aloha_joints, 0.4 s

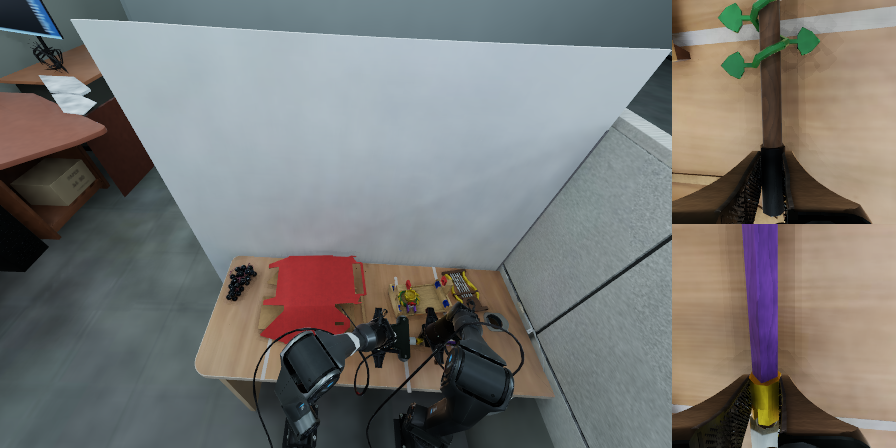R joints -23 91 -43 15 49 56, 238 -203 34, 7 19 -98, -100 -3 -8, 19. L joints -51 92 -44 18 33 27, 230 -54 39, 30 -10 -95, -96 -2 -30, 15. Camera -120 79 924, 69 3 -72, 8 -100 3
[-0.898, 1.608, -0.774, 0.313, 0.571, 0.469, 0.15, -0.401, 1.585, -0.745, 0.262, 0.861, 0.973, 0.19]

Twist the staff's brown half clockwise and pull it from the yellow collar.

[-1.130, 1.547, -0.599, 1.151, 0.560, -0.457, 0.00, -0.377, 1.581, -0.836, 0.199, 0.963, 1.056, 0.06]
